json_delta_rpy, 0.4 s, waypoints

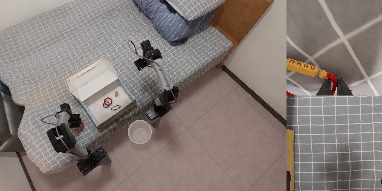R 276 -359 507, 47 -1 -88, -1 -100 0, 90. L 276 254 228, -7 -5 -100, 84 -55 -3, 5. Camera -243 28 1460, 31 -23 -92, -60 -80 0

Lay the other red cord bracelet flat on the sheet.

{"right": {"position": {"x": 0.0, "y": 0.0, "z": 0.1}}, "left": {"position": {"x": 3.2, "y": 1.9, "z": -7.2}, "rotation": {"roll": 0.0, "pitch": -1.0, "yaw": 0.0}, "grip": 0.04}}
